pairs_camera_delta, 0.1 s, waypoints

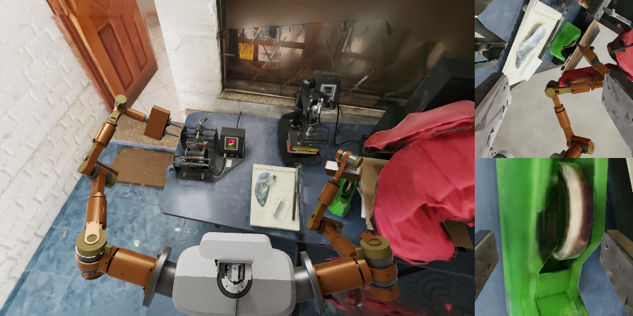R 555 112 1266, 42 46 79, 83 17 -54, 46. L -301 -136 1250, 90 34 27, 43 -81 -41, 41. Camera 1265, 1 -56 -83

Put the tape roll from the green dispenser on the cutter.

R: position x=+3 y=+2 z=+1 rotation rx=-1.1 ry=-1.0 rz=+1.6 grip=-5 | L: position x=+0 y=+0 z=+0 rotation rx=-0.7 ry=-0.4 rz=-0.3 grip=+1
